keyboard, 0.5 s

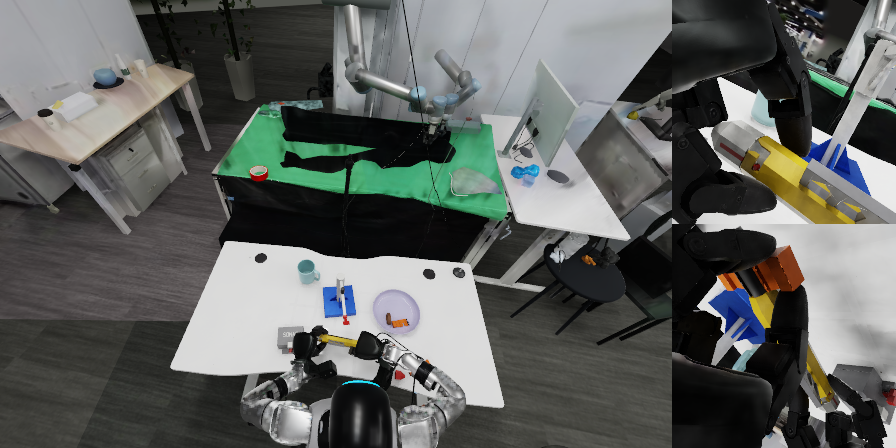R 126 1080 325, 3 99 15, -99 1 13, 23, tips -9 70 130, -8 102 129, -48 45 62. L -17 1076 382, 51 70 50, -10 63 -77, 27, tips 5 -71 131, 6 -103 130, -40 -46 63. Camera 1163, 2 75 66, 100 -2 0

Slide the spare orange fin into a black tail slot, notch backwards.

R> r1 s1 z21 thumb -1 -6 1 index -1 3 1 L> x27
